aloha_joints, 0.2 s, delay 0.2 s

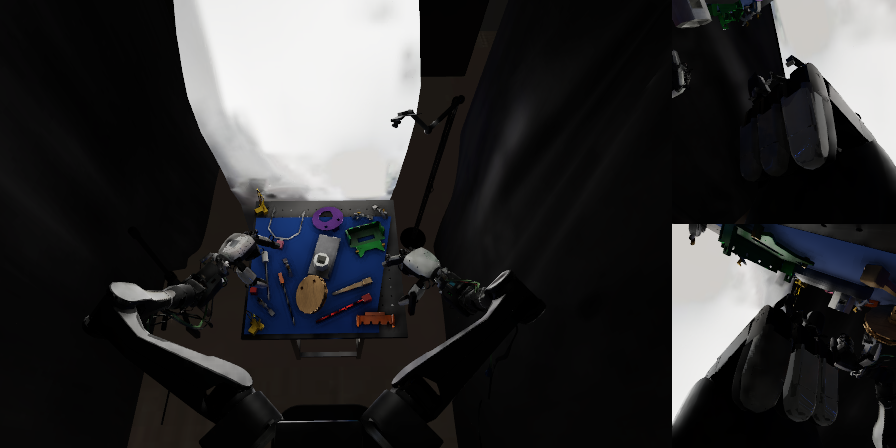R joints -74 -48 64 -5 72 -24, 368 -206 64, -25 88 -40, -91 -35 -21, 97, tips 41 137 67, 44 10 77, 27 75 4, 40 74 -11, 54 71 -26. L joints 59 -41 54 -5 -57 24, 399 171 125, -16 -93 -33, 91 -26 31, 94, tips 19 -138 74, 27 -16 80, 13 -73 13, 26 -76 -3, 41 -77 -15. Camera -139 -24 1206, 53 0 -85, 0 -100 0
[1.035, -0.718, 0.946, -0.089, -0.991, 0.420, 1.00, 0.019, -0.138, 0.074, 0.027, -0.016, 0.080, 0.013, -0.073, 0.013, 0.026, -0.076, -0.003, 0.041, -0.077, -0.015, -1.298, -0.840, 1.122, -0.081, 1.252, -0.419, 1.00, 0.041, 0.137, 0.067, 0.044, 0.010, 0.077, 0.027, 0.075, 0.004, 0.040, 0.074, -0.011, 0.054, 0.071, -0.026]

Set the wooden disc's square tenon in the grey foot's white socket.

[0.644, -0.696, 0.909, 0.061, -0.504, 0.339, 0.43, 0.026, -0.116, 0.074, 0.029, -0.036, 0.078, 0.013, -0.073, 0.013, 0.026, -0.076, -0.003, 0.041, -0.077, -0.015, -1.299, -0.840, 1.122, -0.081, 1.252, -0.419, 1.00, 0.041, 0.137, 0.067, 0.044, 0.010, 0.077, 0.027, 0.075, 0.004, 0.040, 0.074, -0.011, 0.054, 0.071, -0.026]
